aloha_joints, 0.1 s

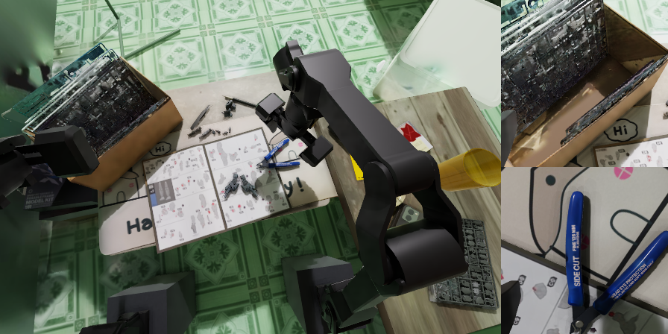R joints 8 116 96 -70 -1 62, 380 -176 81, -1 1 -100, -81 -58 0, 86. L joints 0 70 74 -45 -1 -1, 352 230 280, 75 2 -66, 2 -100 0, 86. Camera 177 -56 584, 29 -4 -96, -13 -99 0
[-0.005, 1.230, 1.299, -0.787, -0.019, -0.020, 1.00, 0.135, 2.021, 1.667, -1.220, -0.013, 1.080, 1.00]

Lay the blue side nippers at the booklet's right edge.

[-0.005, 1.230, 1.299, -0.787, -0.019, -0.020, 1.00, 0.136, 2.030, 1.664, -1.207, -0.012, 1.082, 0.53]
